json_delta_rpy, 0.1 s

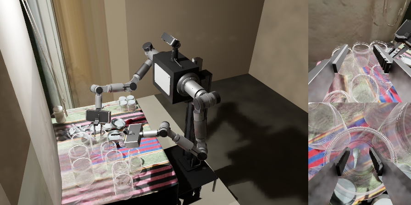R 637 -23 131, 23 34 -91, 82 -57 0, 35. L 598 192 274, 83 -52 -21, -53 -85 1, 45. Base. Head 0 52. Camera 901 1368 1335, -36 -74 -56, -90 44 0

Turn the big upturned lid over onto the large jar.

{"right": {"grip": 0.37}, "left": {"grip": 0.47}}
